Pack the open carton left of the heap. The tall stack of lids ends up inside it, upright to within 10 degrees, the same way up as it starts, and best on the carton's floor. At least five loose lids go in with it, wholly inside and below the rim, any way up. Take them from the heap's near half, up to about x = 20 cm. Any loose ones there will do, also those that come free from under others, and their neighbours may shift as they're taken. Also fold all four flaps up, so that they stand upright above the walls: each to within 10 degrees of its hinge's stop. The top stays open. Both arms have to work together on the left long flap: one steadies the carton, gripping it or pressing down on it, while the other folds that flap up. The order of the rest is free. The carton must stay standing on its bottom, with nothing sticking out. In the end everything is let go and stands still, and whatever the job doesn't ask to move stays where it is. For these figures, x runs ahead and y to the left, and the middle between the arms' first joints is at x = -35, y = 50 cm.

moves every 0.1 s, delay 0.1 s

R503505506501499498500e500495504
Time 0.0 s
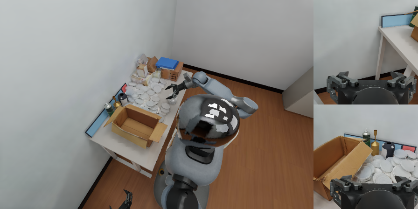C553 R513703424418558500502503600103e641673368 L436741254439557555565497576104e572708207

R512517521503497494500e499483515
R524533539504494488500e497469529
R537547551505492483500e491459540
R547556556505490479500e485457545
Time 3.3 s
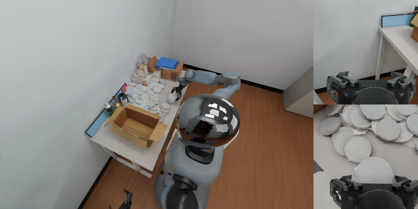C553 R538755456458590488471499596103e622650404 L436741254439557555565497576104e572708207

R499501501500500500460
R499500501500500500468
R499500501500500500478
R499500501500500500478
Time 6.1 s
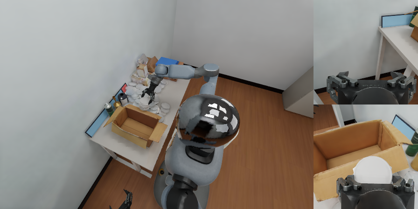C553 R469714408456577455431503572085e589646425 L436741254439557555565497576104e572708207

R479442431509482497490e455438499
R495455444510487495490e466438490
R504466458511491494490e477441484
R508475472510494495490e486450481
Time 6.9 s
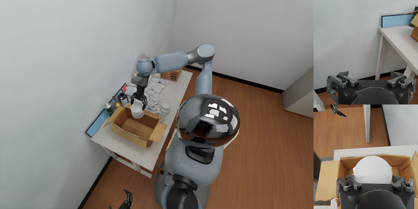C553 R464686375477590462414499551085e568609419 L436741254439557555565497576104e572708207

hold
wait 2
R498509501501499500490e496500500
R493535502503497500490e484500501
R491568501505493499490e467503503
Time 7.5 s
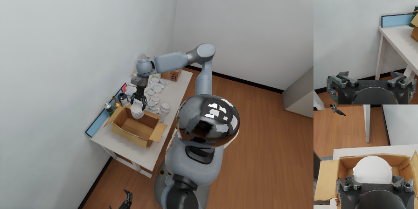C553 R462689375477590464414498550085e565609419 L436741254439557555565497576104e572708207

R497593493504489497490e453508504
R505604481502487497490e445515503
R515604470499486498490e445521503
R524592461495487498490e450526501
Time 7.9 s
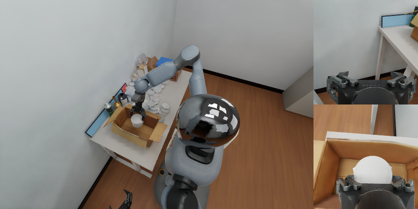C553 R460726371482592465407495536085e548612420 L436741254439557555565497576104e572708207

R527571463494490498490e460525500
R521543474496494498490e476517500
R510517488498498499490e490508500
R502503496
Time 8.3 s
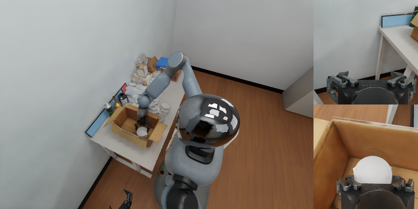C553 R468750360488590458403499525085e533620420 L436741254439557555565497576104e572708207

hold
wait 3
R500504500
R499508501
R500510502
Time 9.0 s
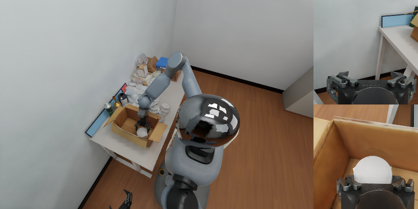C553 R468751359488590458403499525085e533621420 L436741254439557555565497576104e572708207

R500509501
R500505501500500500519
R500502501500500500519
R499501501500500500516
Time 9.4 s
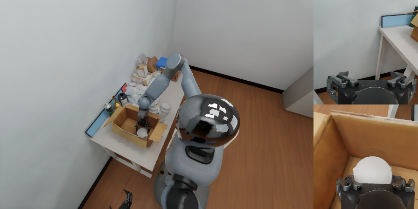C553 R468754359488590458403499525092e531622421 L436741254439557555565497576104e572708207

R500501501500500500506
hold
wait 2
R500494500
R500488500
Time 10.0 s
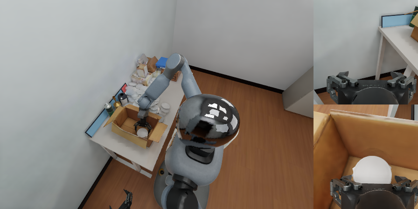C553 R468753359488590458403499525103e532622421 L436741254439557555565497576104e572708207

R499484500
R500484500
R499485500
R499485500
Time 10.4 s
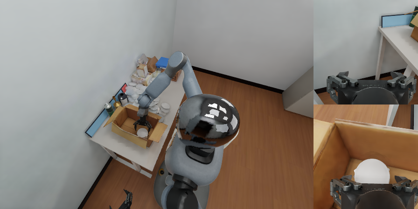C553 R468748359488590458403499525103e534619420 L436741254439557555565497576104e572708207

R500490500
R499496499
hold
hold
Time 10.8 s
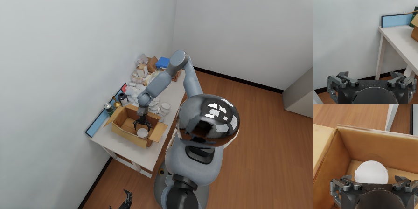C553 R468745359488590458403499525103e537617420 L436741254439557555565497576104e572708207

hold
R499492507502500499500e504495499
R497472525506500499500e517484498
R494448544509501499500e533475496
R496435552510502499500e542473495
R499437546509504500500e540478495
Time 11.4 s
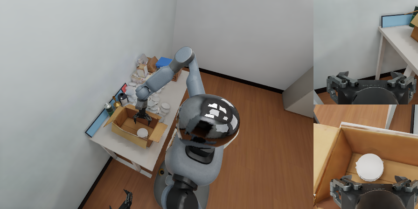C553 R469731371492594466403501525103e544611419 L436741254439557555565497576104e572708207

R500456529506504501500e529486496
R500481512e512495498
R501496504
R501500502
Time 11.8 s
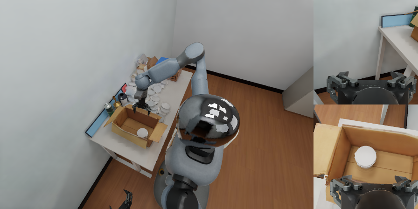C553 R469716380490596472404498528103e554606418 L436741254439557555565497576104e572708207

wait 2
R498502506499501500500e500503501
R493506520497503501500e501509505
R488513541495507501500e503518510
R489521563494511502500e505526514
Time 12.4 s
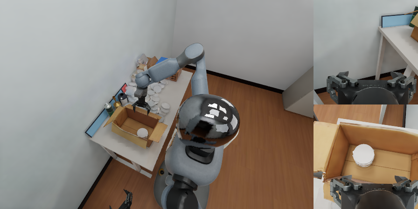C553 R467718386489595470405498530103e555609419 L436741254439557555565497576104e572708207

R495529583494514502500e509532516
R510538597495515501500e512535515
R527544605498516500500e514535514
R546547605500516498500e517533511
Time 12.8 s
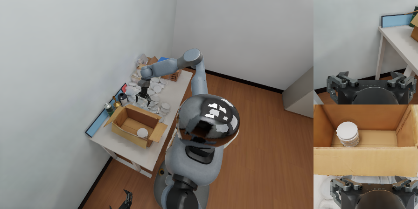C553 R468730419480592465412499547103e559621425 L436741254439557555565497576104e572708207

R559544596501514497500e517530508
R563538582502512496500e516525506
R556528562502509496500e512519504
R536517537501506497500e507511502
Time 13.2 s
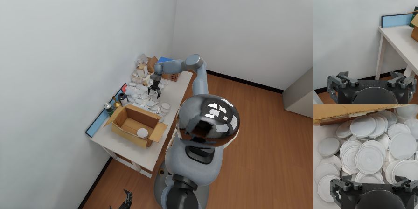C553 R491747454479593469421502562103e565632428 L436741254439557555565497576104e572708207

R515507515e503505501
R502501503
R498499500
hold
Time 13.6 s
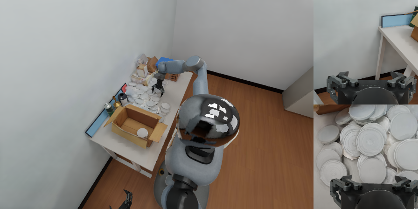C553 R498750460479593471424503565103e567635429 L436741254439557555565497576104e572708207

hold
R498505498
R498511497
R498514496
R498509497
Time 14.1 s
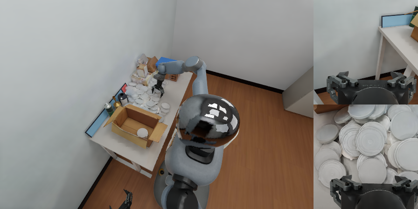C553 R497753460479593471424503565103e566636429 L436741254439557555565497576104e572708207

R498508497
R497510497
R498511496
R497509496
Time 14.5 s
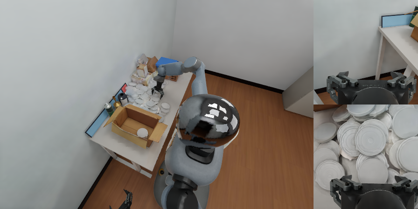C553 R497757459479593471424503565103e564637429 L436741254439557555565497576104e572708207

R497508497
R498507497
R498507497
R498505498
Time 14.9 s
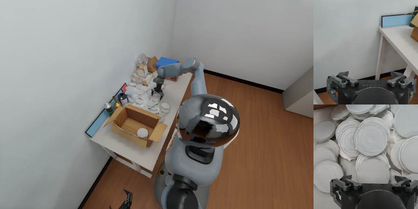C553 R496760458479593471424503565103e562637429 L436741254439557555565497576104e572708207

R498503498500499500460
R498502499500500500460
R498501500500500501469
R500500500500500500481
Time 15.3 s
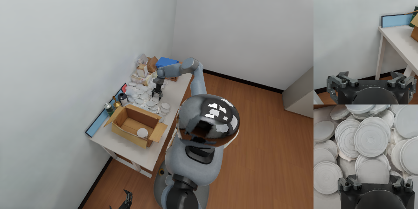C553 R495761457479593471423503564082e561638430 L436741254439557555565497576104e572708207

R501494500500500500481
R501488500500500500481
R499485500
R500486500
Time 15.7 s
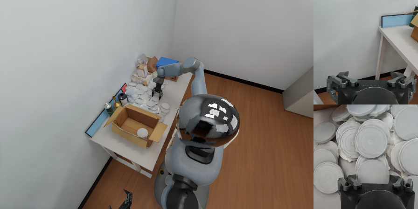C553 R495758457479593471423503564082e563637429 L436741254439557555565497576104e572708207

R500492500
R501498500
hold
hold
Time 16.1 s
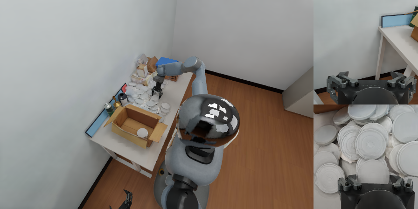C553 R495755457479593471423503564082e564636429 L436741254439557555565497576104e572708207

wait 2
R492496494500499501490e498497500
R470484476499496502490e492489498
R444467451499492505490e483478496
R428451427499488507490e477466492
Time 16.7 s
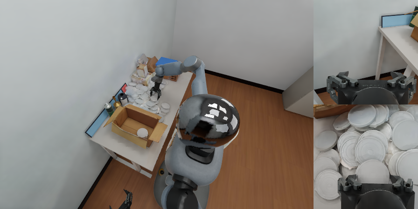C553 R488751451479593470421502562082e562632428 L436741254439557555565497576104e572708207

R433442409499485505490e475458487
R448439398500483503490e476452481
R468442396502483501490e481448476
R491451403504485498490e487448471
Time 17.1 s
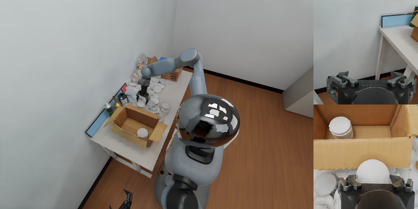C553 R463728415479592466411497545082e553615422 L436741254439557555565497576104e572708207

R510463417506487497490e493451469
R521474435506489496490e498458470
R523484454505493496490e500469476
R516492474504496497490e501481485
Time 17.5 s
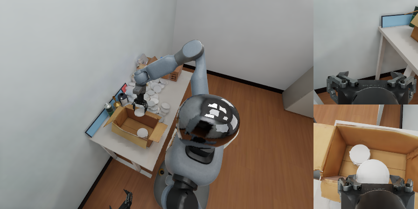C553 R466713384488595470405498530082e550597411 L436741254439557555565497576104e572708207

R508498489502498499490e500493494
R502500497
hold
hold
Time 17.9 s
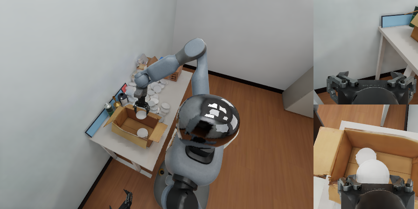C553 R469712380491596472404499527082e550593408 L436741254439557555565497576104e572708207

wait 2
R498509496502499499490e489500498
R496532485507494498490e465501493
R498558468512488497490e439506487
R506571452512483496490e426514483
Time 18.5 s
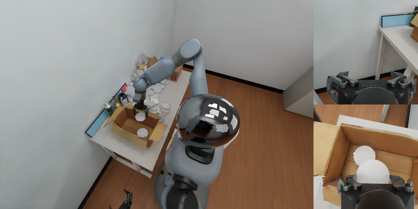C553 R466720377492598480403497522082e542594406 L436741254439557555565497576104e572708207

R512565446508482497490e431520483
R512544459504487498490e454518488
R508519481501494498490e480509495
R502504495
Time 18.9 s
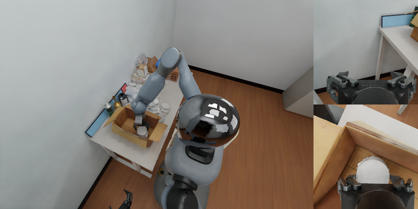C553 R469742361498599490400498502082e519599400 L436741254439557555565497576104e572708207

hold
R499500498
R499500498
hold
hold
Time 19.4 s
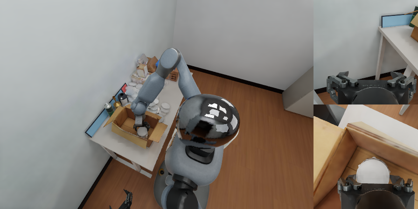C553 R469742360498599490400499502082e518600400 L436741254439557555565497576104e572708207

hold
R500503500
R500505500
R499506500
R499505500
R500505501
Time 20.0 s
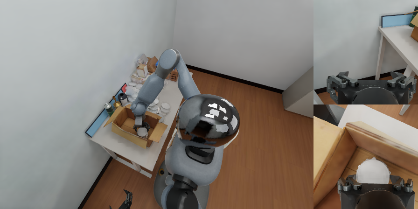C553 R469744360499599489400499502082e517601400 L436741254439557555565497576104e572708207

R500505501
R500503501500500500522
R500502501500500500522
R500501501500500500518
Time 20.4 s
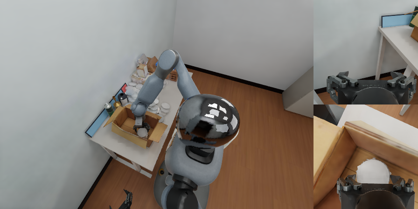C553 R469745359499599489400499501091e516602400 L436741254439557555565497576104e572708207

R500501501501500500506
R500495502
R500489501
R500489501
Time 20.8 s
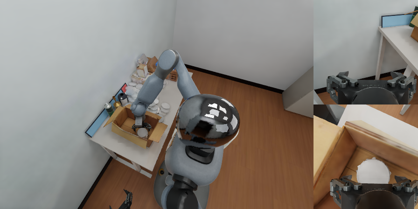C553 R469745360499599490400499501102e516601400 L436741254439557555565497576104e572708207

R500495500
hold
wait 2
R502494508499502500500e508495501
R507480528497507499500e526482502
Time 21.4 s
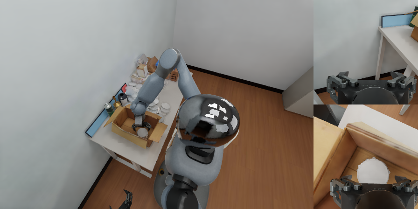C553 R469742360499599490400499501102e520598400 L436741254439557555565497576104e572708207

R514464549495512499500e547471501
R516451558493515501500e562467499
R518447552490516503500e567472498
R516453539490513505500e559481497
